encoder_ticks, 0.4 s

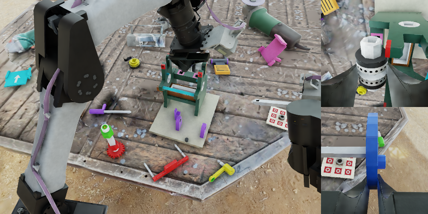R joints 34 64 12 22 56 6, 272 -280 85, 87 -40 -29, -31 -90 32, 11. L joints -33 129 127 -72 12 71, 407 29 139, 11 -33 -94, -95 24 -19, 43. Camera -82 1 558, 61 15 -78, 15 -99 -8
2438,2775,2188,2294,2682,2118,11,1671,3510,3493,1226,2188,2852,43

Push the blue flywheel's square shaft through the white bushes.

2681,2834,2248,2151,2916,2478,0,1671,3510,3492,1226,2188,2852,0
